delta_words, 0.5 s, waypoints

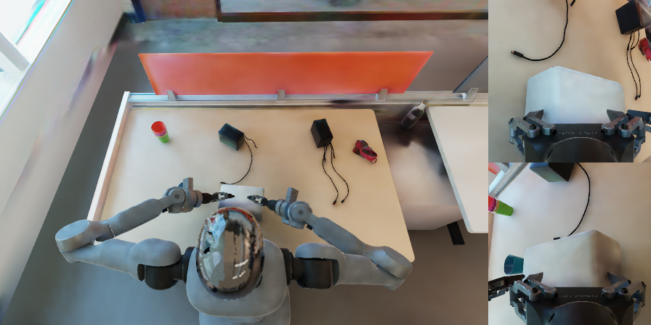R 27 1217 422, -56 71 42, 75 65 -10, 102. L -110 1220 436, 65 71 27, 75 -66 -7, 102. Camera 1366, -2 89 46, 100 2 0

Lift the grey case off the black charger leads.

R left 23 up 15 near 45 ccw 2 tipleft 3 L right 19 up 16 near 49 cw 3 tipright 3 close 1
